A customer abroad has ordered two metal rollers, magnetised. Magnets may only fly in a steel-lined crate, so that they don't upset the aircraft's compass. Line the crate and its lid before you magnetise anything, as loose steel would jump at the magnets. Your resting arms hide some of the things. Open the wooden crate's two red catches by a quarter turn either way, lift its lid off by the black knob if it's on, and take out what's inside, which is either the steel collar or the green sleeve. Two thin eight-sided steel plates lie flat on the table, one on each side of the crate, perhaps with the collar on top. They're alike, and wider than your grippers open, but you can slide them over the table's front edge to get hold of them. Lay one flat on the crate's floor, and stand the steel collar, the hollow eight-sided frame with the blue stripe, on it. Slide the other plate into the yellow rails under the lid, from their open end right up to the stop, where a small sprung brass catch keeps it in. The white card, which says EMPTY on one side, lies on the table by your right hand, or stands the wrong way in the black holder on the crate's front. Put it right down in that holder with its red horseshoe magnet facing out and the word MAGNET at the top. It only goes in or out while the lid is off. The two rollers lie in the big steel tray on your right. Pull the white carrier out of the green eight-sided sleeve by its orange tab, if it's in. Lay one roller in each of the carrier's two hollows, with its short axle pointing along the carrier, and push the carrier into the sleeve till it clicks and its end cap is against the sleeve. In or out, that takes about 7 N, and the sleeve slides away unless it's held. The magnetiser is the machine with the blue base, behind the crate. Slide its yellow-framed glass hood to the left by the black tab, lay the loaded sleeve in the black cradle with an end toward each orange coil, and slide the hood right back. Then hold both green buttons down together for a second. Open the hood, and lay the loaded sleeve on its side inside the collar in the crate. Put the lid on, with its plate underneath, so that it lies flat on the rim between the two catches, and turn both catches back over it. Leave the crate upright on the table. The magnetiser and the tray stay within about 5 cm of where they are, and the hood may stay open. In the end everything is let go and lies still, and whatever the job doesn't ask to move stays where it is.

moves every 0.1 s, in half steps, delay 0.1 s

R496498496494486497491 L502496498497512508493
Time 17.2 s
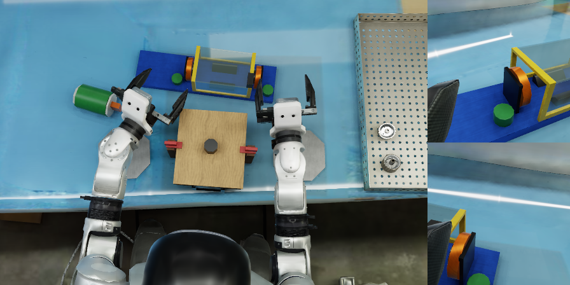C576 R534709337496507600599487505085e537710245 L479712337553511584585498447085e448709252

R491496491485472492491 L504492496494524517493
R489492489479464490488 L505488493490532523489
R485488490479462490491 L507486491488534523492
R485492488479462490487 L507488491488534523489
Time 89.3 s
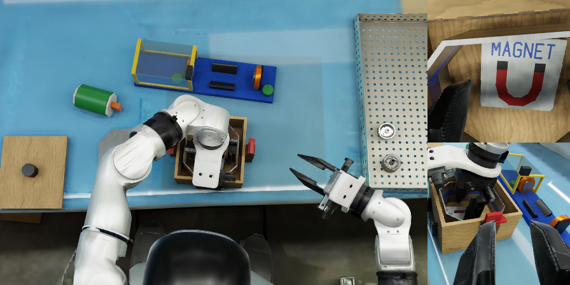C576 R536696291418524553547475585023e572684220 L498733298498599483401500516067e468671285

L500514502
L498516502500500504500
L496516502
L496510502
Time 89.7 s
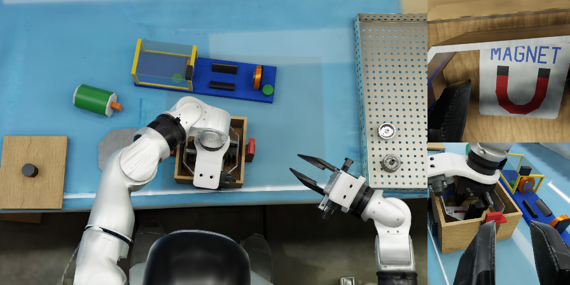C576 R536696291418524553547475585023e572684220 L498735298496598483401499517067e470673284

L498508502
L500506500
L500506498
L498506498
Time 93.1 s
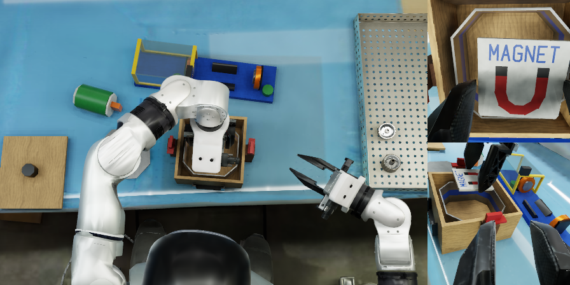C576 R536696291418524553547475585023e572684220 L498712302503599483400504504060e463659286

L510480499496462478500
R490500501493504511500 L510484499496462478500
R480500502486510522500 L512480501498462478500
R472500503479512528500 L512476503498462478500
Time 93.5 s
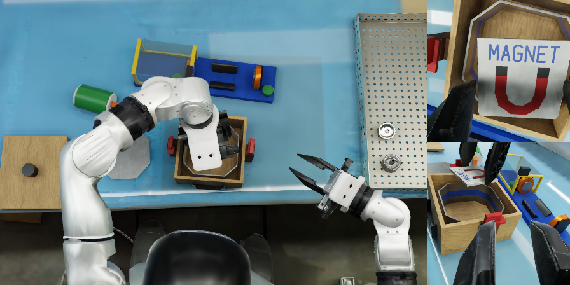C576 R536696291419523554550478584023e572685219 L498710302516597484402514483060e456654285

R470500501477512531500 L512476503498462478500
R470500501477512531500 L514474503500462478500
R470500499477512533500 L514474503500462478500
R470500499477512531500 L512474503499462476500
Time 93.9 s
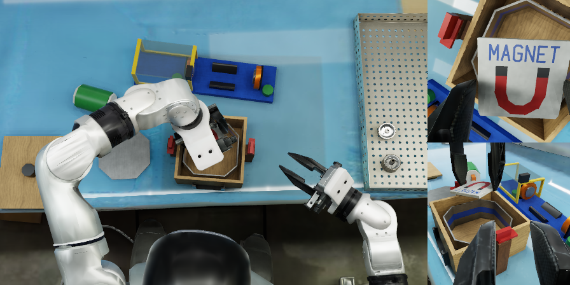C576 R531696292420515559559497581023e571686218 L499707302531594489412524460060e449652283

R470502499477512531500 L512476503497462476500
R470502499477512531500 L513474505500462478500
R468502499477512533500 L515472505500462478500
R468502499477512531500 L513472505500462478500
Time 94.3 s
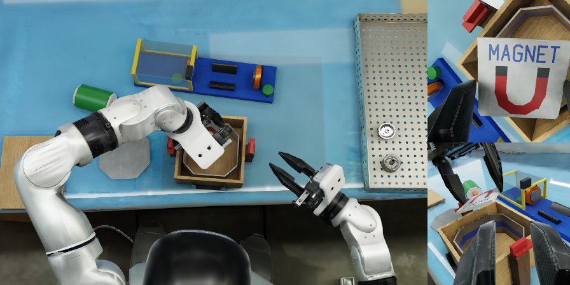C576 R527695292424508564565518574023e569688217 L499705303544590497428533439060e442650280

R468502499477510531500 L513472505499462476500
R468502499477510531500 L513470505499462476500
R468502497477510533500 L513470505499462476500
R466500498479510532500 L511470505502462478500
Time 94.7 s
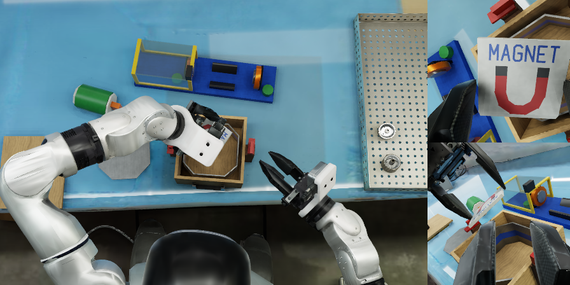C576 R522695293429503570566539565023e567692216 L500702304554584508450540423060e437649277

R466500498479510530500 L511470507502462478500
R466502498477510531500 L511470507502462478500e481508490
R463502496477508531500 L511472507500462478500e483510492
R471502495484504522500 L509476505502476484500
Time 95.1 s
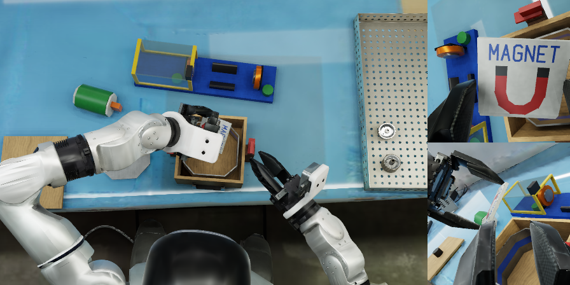C576 R518695294435500576562557553023e563696215 L501699305560577522475544413060e434648275

R473500495488502517500 L509474505503480486500
R473500495488502517500 L507478505503478486500
R471498495486504522500 L506478503500476484500
R471500495486504522500 L504484502501486490500
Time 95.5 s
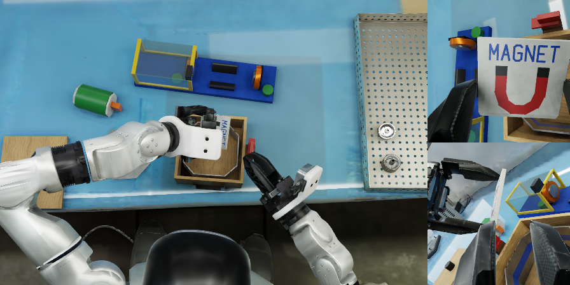C576 R515695294440499580557569544023e560699214 L502697305562572532494545411060e433649274

R471498495488504521500 L504488502503494494500
R471498495488504521500 L504488504
R477498494492500515500 L506488503
R481498494495498509500 L504488504
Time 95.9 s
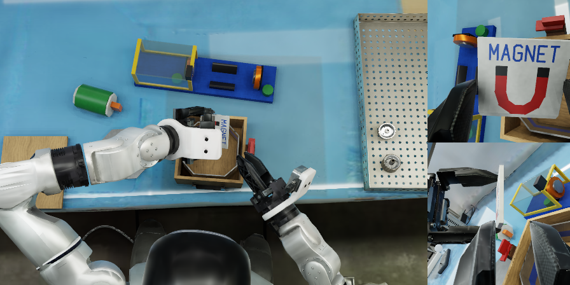C576 R513695295444498583552577537023e557702214 L501696305562571534497545411060e432649274

R485498494 L506488503
R487496493 L504492502
R487496493 L502496500
R487496493
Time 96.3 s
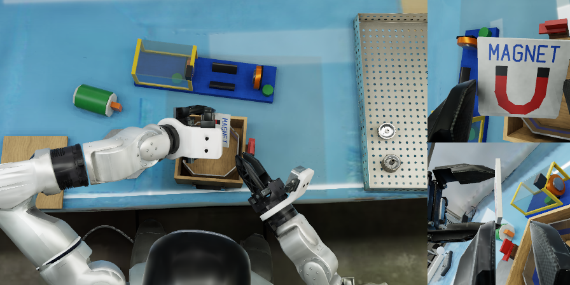C576 R512696294444499583551578535023e556702214 L502695306562570534498546411060e432649274

R489496495
R494498497
hold
hold
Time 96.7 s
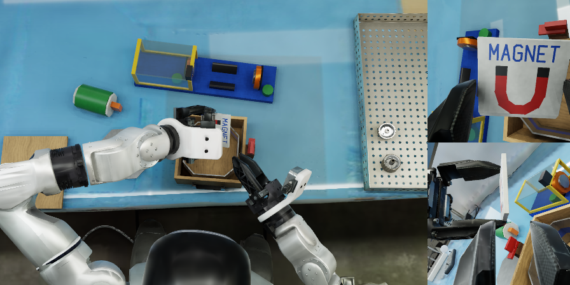C576 R511695294443498582549579536023e556703214 L502695305563570534498546411060e432649274

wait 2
R493498511
R486496524500498498500
R483498528
R485506526
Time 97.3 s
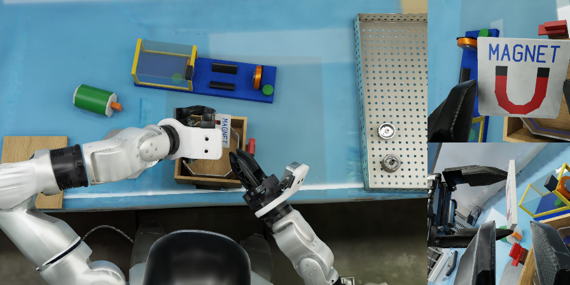C576 R509693296442496582549578538023e555704217 L502695305563570534498546411060e432649274

R488508519
R493508513
R493508511
R493506513498498498500
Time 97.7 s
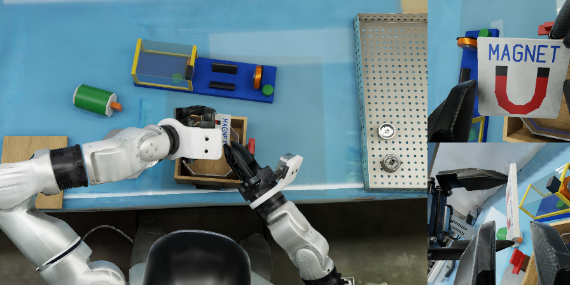C576 R507693299442497582549579537023e554706222 L502695305563570534498546411060e432649274

R492504515
R492504515
R493504513
R497504508
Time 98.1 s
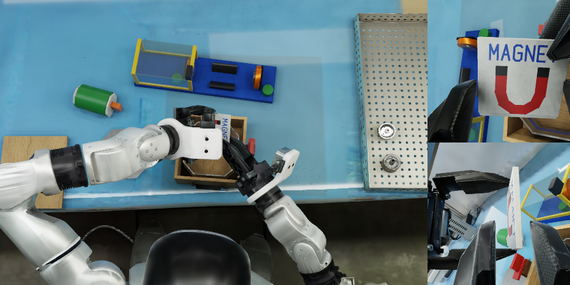C576 R505693302442497581549578538023e554706225 L502695305563570534498546411060e432649274

R498506504
R500504502
R500504504
R500504504
R500504502
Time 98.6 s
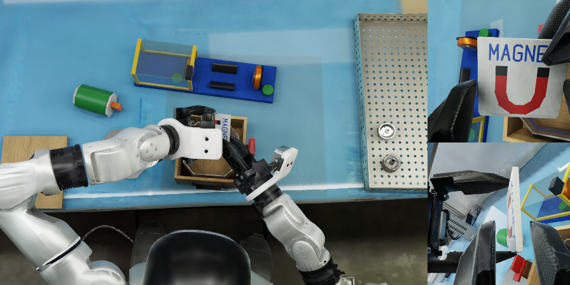C576 R505693302441498581549579537023e554707226 L502695305563570534498546411060e432649274

hold
R500500500500500500476
R500500502500500500476
R500500500500500500490
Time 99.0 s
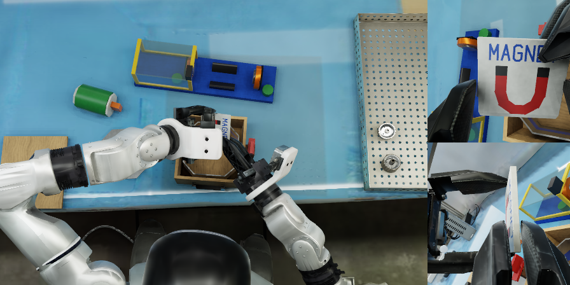C576 R505694302442499581550579537007e554707226 L502695305563570534498546411060e432649274

hold
hold
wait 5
L502500500500500500515
L502500500500500500515
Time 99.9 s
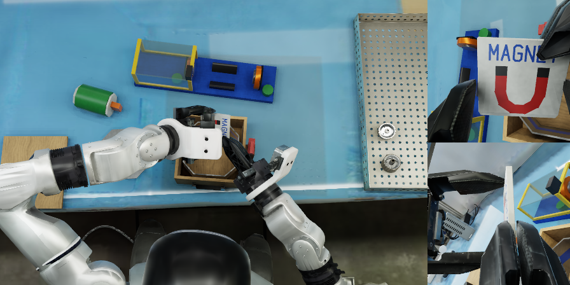C576 R505694302441498581549579537004e554707226 L502695305563570534498546411062e432649274

R502502502 L500500500500500500509
R502504504
R502504502
R502502502
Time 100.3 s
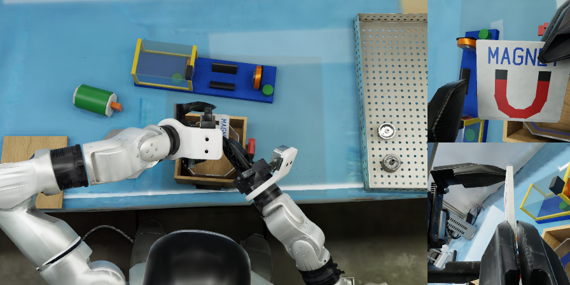C576 R505693302441498581549579538004e553707226 L502695305563570534498546411074e432649274

L498498500
hold
L481474494
L465450488498498500500
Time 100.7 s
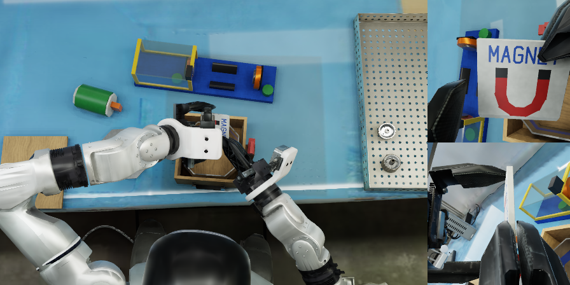C576 R505693302441498581549579537004e553707226 L502695305563570535498546411074e432649273

L464448484
L465474488492488499486
L458492498485476495486
R499504494505488487496 L450508507483464494480
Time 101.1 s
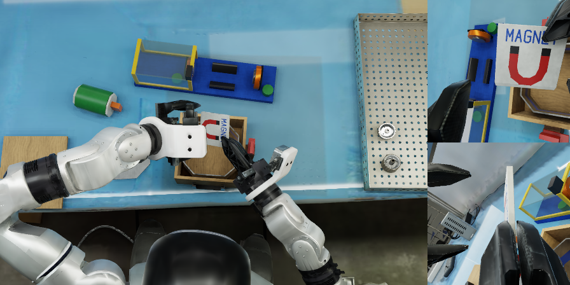C576 R505694302441498581549579537004e554706226 L495687304562570537504544410064e427646267

R497506486510478477496 L451516511483460494486
R494508481511470471496 L453532511483460494493
R492508479509468471496 L449544511481458494500
R492510479509468469496 L447552512479458494500
